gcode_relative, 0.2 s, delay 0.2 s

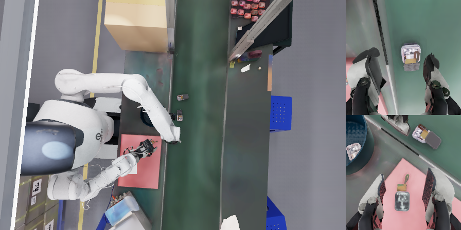R 359 -55 120, 61 48 -63, 61 -79 -1, 55. L 478 30 62, 3 1 -100, 100 1 3, 57. Camera 480 83 1281, 0 5 -100, 100 7 0

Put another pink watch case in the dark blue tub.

T1 G91 G1 X0.9 Y0.6 Z0.9 A0.0 B0.0 C0.0 S56.2
T2 G91 G1 X5.8 Y-3.5 Z-4.9 A0.6 B0.5 C1.0 S57.9
